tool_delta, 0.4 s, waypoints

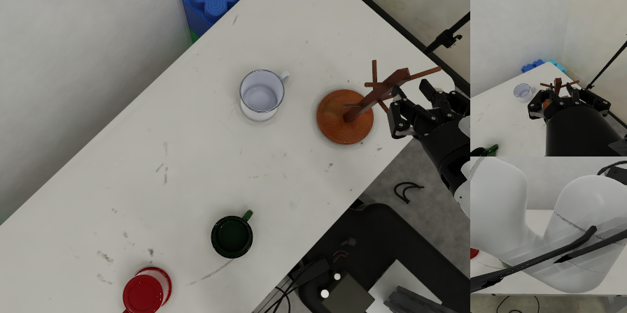R 302 586 205, -15 54 83, 98 -1 19, 47. Camera 914, 0 99 15, 100 0 0

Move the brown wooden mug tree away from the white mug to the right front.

R502500451500501500501
